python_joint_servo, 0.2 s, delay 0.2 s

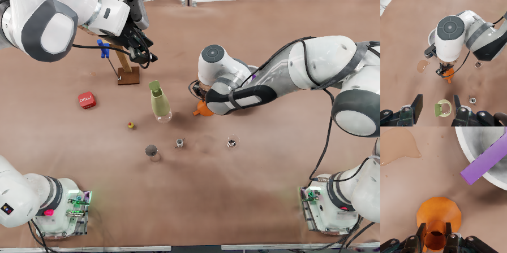R joints 44 27 6 -117 -8 145 84, 383 -68 61, 0 -1 -100, -48 -88 0, 30. L joints -42 -24 -3 -128 -21 130 40, 353 118 460, 14 -48 -86, -96 -27 0, 45. Camera -82 9 1055, 33 0 -94, -1 -100 -1
right.servo_j([0.763, 0.474, 0.103, -2.037, -0.132, 2.523, 1.471])
right.gripper.move(0.030)
left.servo_j([-0.725, -0.411, -0.060, -2.236, -0.367, 2.267, 0.697])
left.gripper.move(0.045)

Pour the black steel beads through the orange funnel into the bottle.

right.servo_j([0.739, 0.347, 0.128, -2.056, -0.085, 2.429, 1.430])
right.gripper.move(0.000)
